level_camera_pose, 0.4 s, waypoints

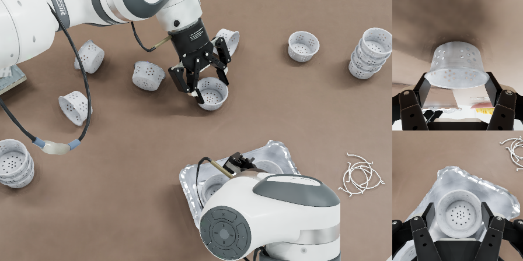R 192 808 350, 35 75 57, 79 9 -61, 73. L 93 832 552, 43 77 -48, 74 1 68, 72. Camera 867, 6 88 48, 100 -7 0
R548702338535575557579509439073 L523708388543577452574501568072

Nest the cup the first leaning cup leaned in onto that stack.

R549694339533577555578511438087 L523703388543577452573501568029
